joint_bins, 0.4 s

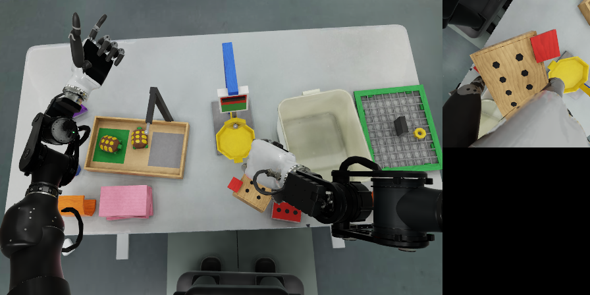R joints 126 -24 -42 119 -84 2 -18, 322 -73 126, 8 -6 -99, 76 65 2, 79, tips 51 72 228, 59 173 218, 11 109 168, -6 123 161, -22 138 155. L joints -51 20 -50 -27 -4 -26 2, 639 285 235, 62 -51 60, 63 -14 -77, 94, tips -70 60 227, -75 178 213, -16 105 170, 1 120 164, 17 134 159. Camera 160 -10 869, 29 5 -96, 1 -100 -5

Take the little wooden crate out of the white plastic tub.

115 140 126 121 116 121 124 166 128 128 128 128 128 128 128 128 128 128 128 128 128 128 128 128 128 128 128 128 128 128 255 128 128 128 128 128 128 128 128 128 128 128 128 128 128 128
